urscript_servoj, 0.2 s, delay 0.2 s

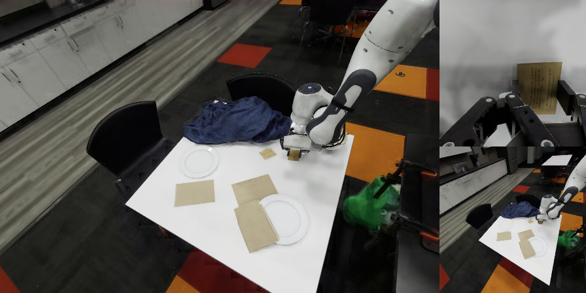R joints -19 53 3 -113 -13 167 70, 546 -137 11, 1 1 -100, 97 24 1, 46. Camera 457 509 791, 40 -53 -75, -87 -48 -12
servoj([-0.3403, 0.9265, 0.0564, -1.9702, -0.2304, 2.9128, 1.2197])
rq_move(121)

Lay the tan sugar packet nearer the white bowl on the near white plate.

servoj([-0.3782, 0.8231, 0.1020, -2.0546, -0.3155, 2.8810, 1.0407])
rq_move(235)
